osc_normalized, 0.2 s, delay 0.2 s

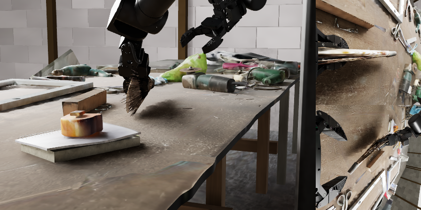R 225 -377 175, 55 61 -57, 81 -57 17, 101. L 342 -69 53, 11 -68 -72, -99 -10 -5, 19. Camera -23 1308 243, 21 -96 -16, -98 -21 0

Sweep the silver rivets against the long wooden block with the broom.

[0.000, 0.000, 0.000, 0.000, 0.000, 0.000, -0.90, -0.114, 0.013, 0.007, -0.031, 0.212, 0.024, 1.00]
